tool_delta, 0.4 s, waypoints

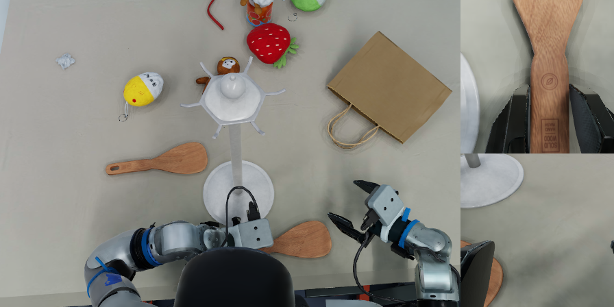R 208 799 252, -67 42 61, 66 -4 75, 82. L 37 852 172, 57 81 11, 19 0 -98, 26. Camera 869, -2 91 40, 100 2 0

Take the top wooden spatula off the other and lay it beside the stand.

L501505502498500501474
